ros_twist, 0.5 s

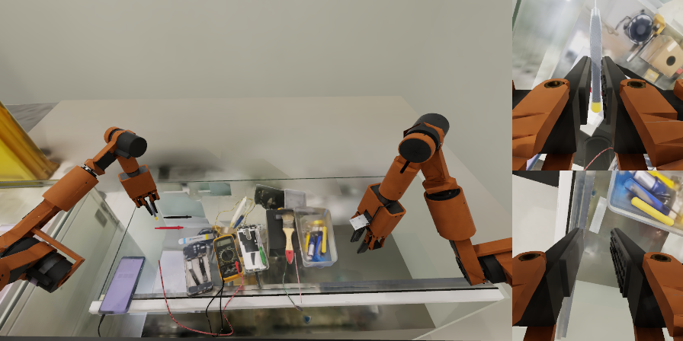R 375 -269 241, -1 -1 -100, 97 25 -1, 24. L 566 371 113, 0 -1 -100, 53 -85 0, 8. Base. Camera 59 1 830, 70 0 -71, 1 -100 0

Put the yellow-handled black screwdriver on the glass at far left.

right_twist: {linear: {x: 0.000, y: 0.000, z: 0.000}, angular: {x: 0.00, y: 0.00, z: 0.00}}
right_gripper: {position: 0.026}
left_twist: {linear: {x: 0.046, y: 0.022, z: -0.076}, angular: {x: 0.00, y: -0.03, z: -0.37}}
left_gripper: {position: 0.000}
cmd_vel: {linear: {x: 0.000, y: 0.000}, angular: {z: 0.000}}
